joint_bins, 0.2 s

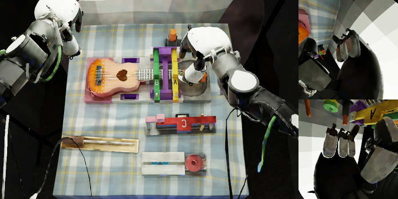R joints -18 -69 69 -85 -24 51, 526 -73 107, -1 77 -64, -100 1 3, 42, tips 41 108 71, 45 45 84, 26 79 3, 39 82 -12, 57 74 -22. L joints 9 -67 87 49 21 5, 593 209 130, 0 -39 -92, 100 0 0, 47, tips 22 -109 82, 23 -40 88, 19 -76 14, 35 -76 4, 52 -75 -7. Camera 151 -9 869, 34 3 -94, 1 -100 -3

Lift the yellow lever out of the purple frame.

127 122 130 126 126 130 131 128 128 128 128 128 128 128 128 128 128 128 128 128 128 128 128 128 128 128 128 128 145 128 128 128 128 128 128 128 128 128 128 128 128 128 128 128
